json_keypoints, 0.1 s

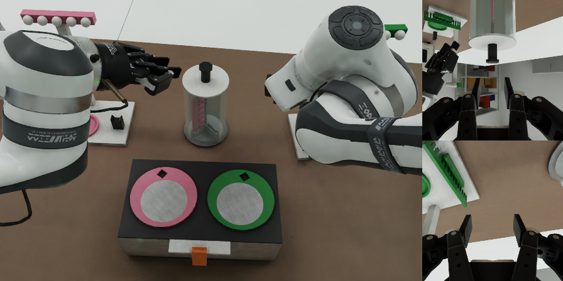R 596 -130 141, 43 6 -90, 10 99 12, 56. L 541 121 267, 61 -61 -50, 71 71 0, 35. Camera 36 4 733, 59 4 -81, 9 -100 1
{"right": {"points": [544.2, -137.7, 248.6, 591.9, -167.9, 136.0, 599.9, -92.4, 145.1]}, "left": {"points": [467.3, 194.0, 327.5, 560.1, 140.2, 267.3, 521.6, 101.6, 267.2]}}

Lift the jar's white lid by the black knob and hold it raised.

{"right": {"points": [547.0, -109.6, 279.5, 580.1, -139.1, 161.7, 595.1, -65.4, 172.0]}, "left": {"points": [467.3, 194.0, 327.5, 559.9, 140.0, 267.3, 521.8, 101.7, 267.2]}}
